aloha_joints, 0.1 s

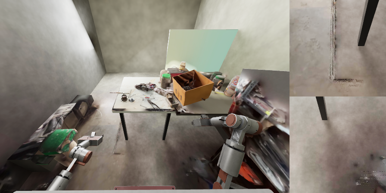R joints 118 -90 -70 -112 2 105 -19, 516 -406 200, 58 -1 -82, -2 -100 0, 84. L joints -80 -89 103 -101 16 44 -18, 549 421 -15, 75 1 -66, -1 -100 -3, 84. Torso joints 84. Base. Camera 58 -2 801, 80 0 -61, -1 -100 0
[-1.393, -1.560, 1.800, -1.771, 0.287, 0.776, -0.311, 1.00, 2.061, -1.579, -1.225, -1.963, 0.027, 1.838, -0.324, 1.00, 0.084, 0.000, 0.000, 0.000]

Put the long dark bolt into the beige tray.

[-1.393, -1.560, 1.800, -1.771, 0.287, 0.776, -0.311, 1.00, 2.061, -1.579, -1.224, -1.963, 0.027, 1.838, -0.324, 1.00, 0.084, 0.009, 0.005, 0.002]
